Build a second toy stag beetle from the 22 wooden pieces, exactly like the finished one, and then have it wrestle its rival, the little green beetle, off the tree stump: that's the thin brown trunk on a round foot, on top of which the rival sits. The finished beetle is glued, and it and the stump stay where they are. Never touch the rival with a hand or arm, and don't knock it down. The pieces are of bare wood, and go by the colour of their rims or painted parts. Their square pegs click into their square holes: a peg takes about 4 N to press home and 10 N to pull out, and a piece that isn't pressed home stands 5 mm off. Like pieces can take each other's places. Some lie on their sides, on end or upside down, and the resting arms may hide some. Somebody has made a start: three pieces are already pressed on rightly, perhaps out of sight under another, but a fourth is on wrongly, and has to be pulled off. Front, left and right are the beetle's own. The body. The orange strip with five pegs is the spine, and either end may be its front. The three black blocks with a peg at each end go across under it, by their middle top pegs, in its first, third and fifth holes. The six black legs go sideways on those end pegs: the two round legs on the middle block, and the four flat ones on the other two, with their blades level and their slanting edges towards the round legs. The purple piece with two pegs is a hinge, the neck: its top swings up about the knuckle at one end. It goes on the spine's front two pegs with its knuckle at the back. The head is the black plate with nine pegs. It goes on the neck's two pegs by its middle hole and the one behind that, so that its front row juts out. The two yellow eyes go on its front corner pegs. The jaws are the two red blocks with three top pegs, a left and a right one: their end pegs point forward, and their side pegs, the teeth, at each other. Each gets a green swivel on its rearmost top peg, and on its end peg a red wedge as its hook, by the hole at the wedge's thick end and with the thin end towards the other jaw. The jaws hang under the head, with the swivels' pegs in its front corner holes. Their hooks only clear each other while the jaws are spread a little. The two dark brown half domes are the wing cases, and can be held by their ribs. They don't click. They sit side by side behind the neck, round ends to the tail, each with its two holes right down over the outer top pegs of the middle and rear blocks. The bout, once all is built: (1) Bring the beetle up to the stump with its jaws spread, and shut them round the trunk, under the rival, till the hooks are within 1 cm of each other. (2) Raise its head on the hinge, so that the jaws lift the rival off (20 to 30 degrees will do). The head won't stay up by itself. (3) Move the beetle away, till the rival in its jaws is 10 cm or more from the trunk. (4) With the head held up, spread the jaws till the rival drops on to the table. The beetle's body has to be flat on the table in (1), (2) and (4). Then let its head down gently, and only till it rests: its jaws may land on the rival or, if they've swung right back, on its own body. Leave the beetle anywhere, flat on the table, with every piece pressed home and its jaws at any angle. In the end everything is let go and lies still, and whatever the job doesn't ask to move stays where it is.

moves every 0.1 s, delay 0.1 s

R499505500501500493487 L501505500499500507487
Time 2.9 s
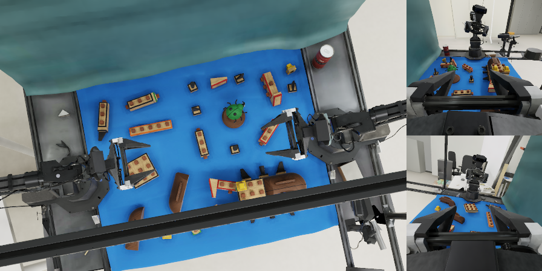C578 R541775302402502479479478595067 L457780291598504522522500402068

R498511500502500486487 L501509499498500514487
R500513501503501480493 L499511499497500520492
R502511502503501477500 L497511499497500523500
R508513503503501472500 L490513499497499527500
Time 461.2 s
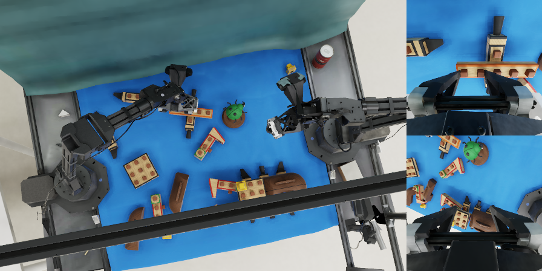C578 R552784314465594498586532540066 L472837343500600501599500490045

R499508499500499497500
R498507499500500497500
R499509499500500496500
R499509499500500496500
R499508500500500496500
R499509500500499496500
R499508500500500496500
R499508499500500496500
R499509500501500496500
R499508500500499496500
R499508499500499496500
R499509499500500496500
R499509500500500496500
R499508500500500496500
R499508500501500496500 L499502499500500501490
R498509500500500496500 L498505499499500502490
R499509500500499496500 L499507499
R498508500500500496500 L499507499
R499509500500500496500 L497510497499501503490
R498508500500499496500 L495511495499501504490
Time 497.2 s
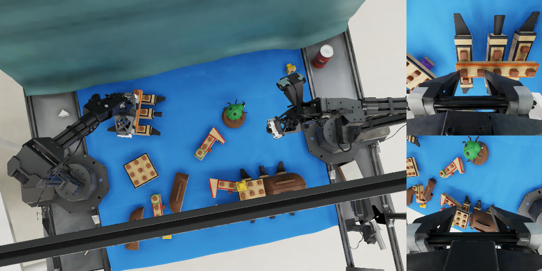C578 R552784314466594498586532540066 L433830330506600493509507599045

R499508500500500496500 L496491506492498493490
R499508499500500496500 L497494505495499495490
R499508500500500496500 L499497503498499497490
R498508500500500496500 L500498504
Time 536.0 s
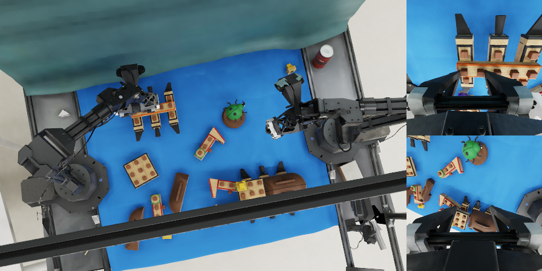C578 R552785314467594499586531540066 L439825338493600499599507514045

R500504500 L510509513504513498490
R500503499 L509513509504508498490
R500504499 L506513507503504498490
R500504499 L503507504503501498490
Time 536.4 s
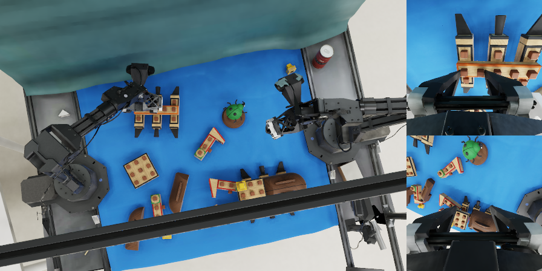C578 R552785314467594499586531540066 L441830341493600502600507498045

R500504500 L502501503
R500504500 L503496504503500498490
R500504499 L503495504502501498490
R500504500 L503495504
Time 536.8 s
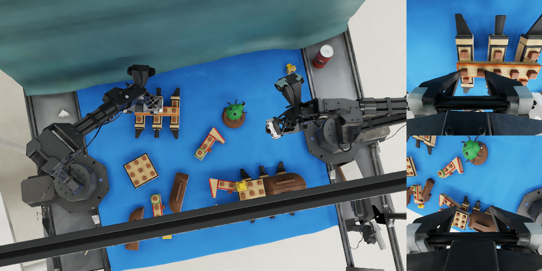C578 R552785314467594499586531540066 L441833341493600502600507498045

R500504500 L503494504502500498490
R500504500 L503494504503500498490
R500503499 L503493504503500498490
R500504499 L504493504503501498490
R500504500 L502494504
R500504499 L503493504502500498490
R500504500 L503493504503500498490
R500503500 L503493504503500498490
R500505499 L504493504503501498490
R500504499 L503493503502500498490
R500503500 L503493504503500498490
R500503499 L503494503
R500504500 L504493504503500498490
R500504500 L504493504503500498490
R500504499 L503494504502500498490
R500504499 L504493503502501498490
R500504500 L503493504503500498490
R500504500 L504493504503500498490
R500505499 L503494504503500498490
R500504499 L503493504503500498490
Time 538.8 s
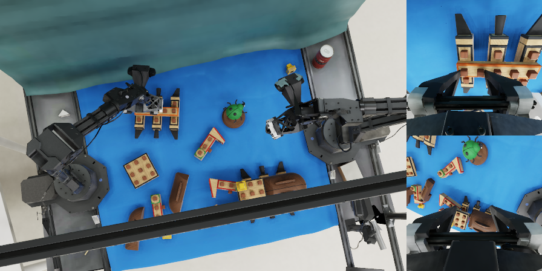C578 R552785314467594499586531540066 L441833341493600502600507497045

R500504499 L505494507502500497490
R500504500 L507496509501500496490
R500503500 L508496510501500496490
R500504500 L507496510502500496490
R500504500 L502497508502500497490
R500504500 L501498506502500498490
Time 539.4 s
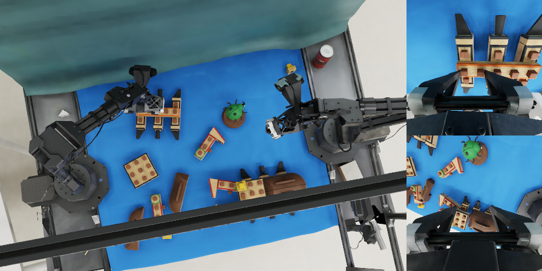C578 R552785314467594499586531540066 L442835341494600499600506497045

R500504499 L501499506502499498490
R500503499 L501499505502499498490
R500504499 L501499506503499498490
R500504499 L501500505503500498490
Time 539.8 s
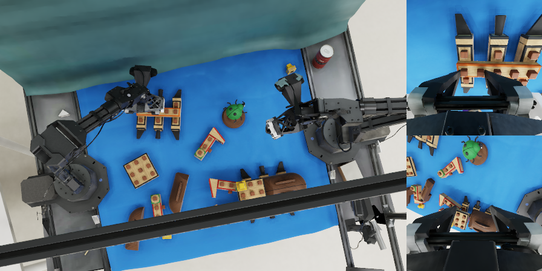C578 R552785314467594499586531540066 L442836341494600499600506496045

R500504500 L501500505503499498490
R500504499 L500500505
R500504499 L500500500500500500490
R500504499 L500500500
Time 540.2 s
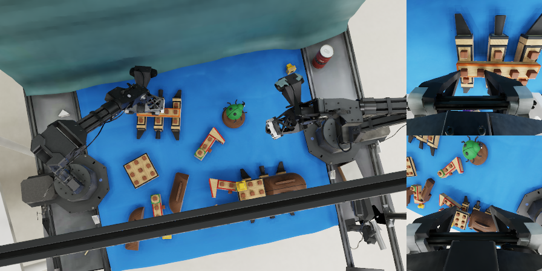C578 R552785314467594499586531540066 L442837341494600500600506496045

R500504499 L501499501
R500504500 L501498501
R500503499 L502496502
R500503500 L501496501
R501503500 L501496502
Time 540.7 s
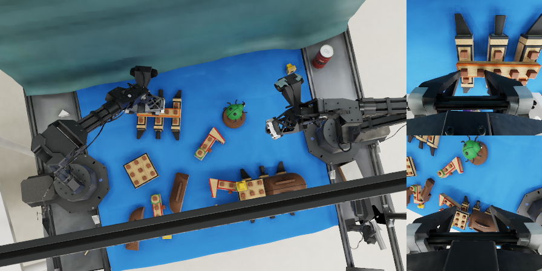C578 R552786314467595499586530540066 L442837341494600499600506496045

R500503500 L501497501501500499514
R500503500 L502496502501500499506
R500503500 L501496502
R500503500 L503496503
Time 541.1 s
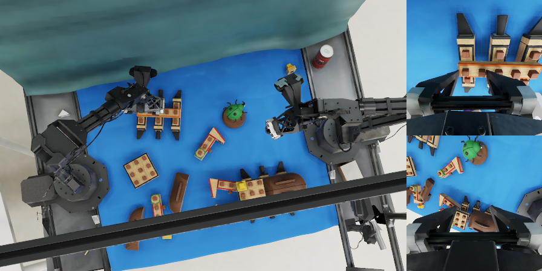C578 R552786314467595499586530540066 L441837341493600499600507497052

R500503499 L502497502
R500502500 L502496504
R500503500 L502497503
R500503500 L503496502
R500502499 L503496503
R500502499 L504496503
R500503500 L504484503
R501503500 L504471504
R500503500 L508461501502506498500
R501503500 L514452500504511496500
